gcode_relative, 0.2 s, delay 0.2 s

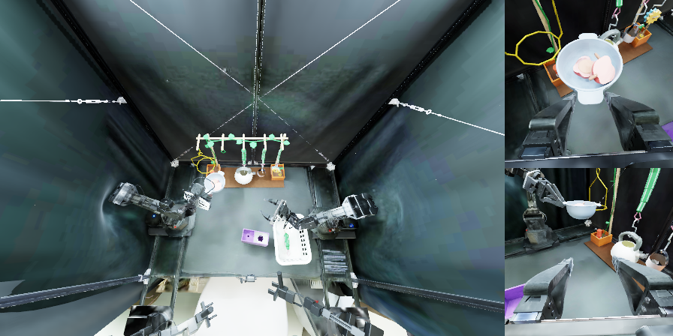R 54 -56 239, 49 86 -11, 87 -49 2, 60. L 114 255 266, 72 -36 -60, -44 -90 2, 43. Camera -217 19 1254, 44 -1 -90, 2 -100 2

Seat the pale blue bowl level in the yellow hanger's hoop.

T1 G91 G1 X0.0 Y0.0 Z0.0 A0.0 B0.0 C0.0 S60.2
T2 G91 G1 X4.1 Y9.8 Z4.7 A-0.2 B0.0 C7.0 S24.5
